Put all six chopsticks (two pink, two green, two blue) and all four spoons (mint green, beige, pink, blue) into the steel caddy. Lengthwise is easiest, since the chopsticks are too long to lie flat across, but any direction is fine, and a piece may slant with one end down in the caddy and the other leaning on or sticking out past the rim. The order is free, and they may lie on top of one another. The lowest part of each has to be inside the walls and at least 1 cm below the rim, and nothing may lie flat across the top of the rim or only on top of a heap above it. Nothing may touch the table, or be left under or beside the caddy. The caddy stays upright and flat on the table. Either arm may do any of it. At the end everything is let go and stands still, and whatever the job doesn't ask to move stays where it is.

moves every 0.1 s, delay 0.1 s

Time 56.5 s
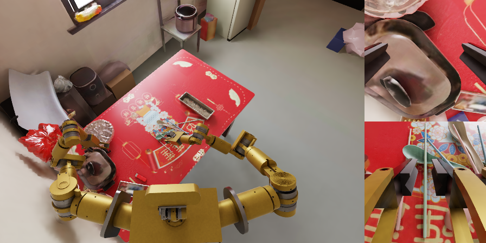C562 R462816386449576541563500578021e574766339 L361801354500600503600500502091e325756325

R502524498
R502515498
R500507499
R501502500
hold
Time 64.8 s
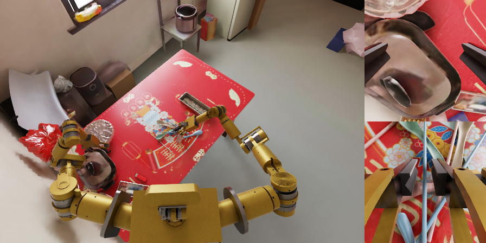C562 R477823398435576503504500600020e584761346 L361801354500600503600500502091e325756325

hold
R500500500501500500479
R500500500501500500479
R500501500500500500490
hold
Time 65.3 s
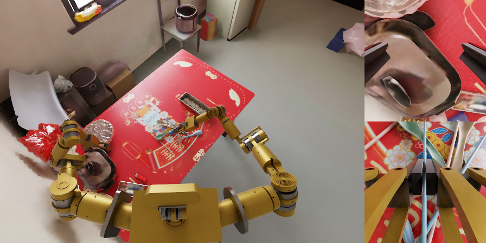C562 R477823397435576503504500600004e584761346 L361801354500600503600500502091e325756325

hold
hold
hold
R500488500
R501476500
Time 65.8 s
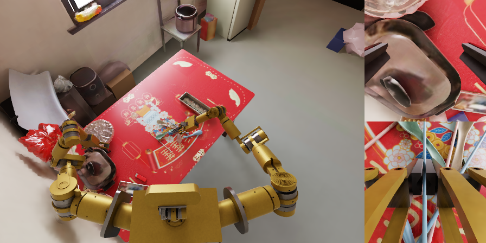C562 R477822397435576502504501600004e585760346 L361801354500600503600500502091e325756325

R512471516500506500497
R523471531500511499497
R531482540501513499497
R535492545501515500497
R537497544500515500497
